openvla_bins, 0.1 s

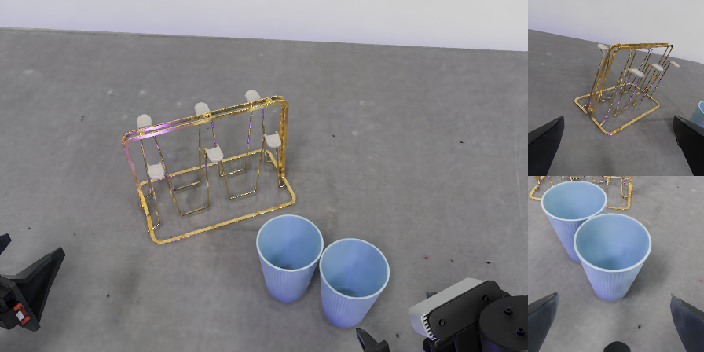R 145 153 534, -36 -16 92, 90 -34 29, 88. L -252 79 531, 47 -51 72, 86 9 -50, 88. Camera 622, 0 -65 -76

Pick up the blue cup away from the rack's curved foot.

123 125 137 128 128 128 255 128 128 128 128 128 128 255
